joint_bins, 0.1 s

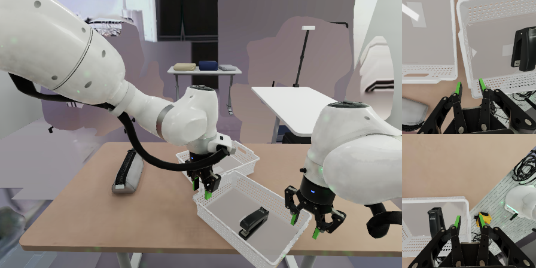R joints 24 -46 17 -169 16 123 77, 222 -228 78, 0 0 -100, -75 -66 0, 52. L joints -29 0 -15 -131 0 131 6, 367 47 73, -1 -1 -100, -74 -67 1, 52. Camera -155 61 545, 89 -2 -45, -2 -100 1

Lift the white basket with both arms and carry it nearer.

128 128 129 127 128 129 128 35 128 129 128 129 129 127 128 36
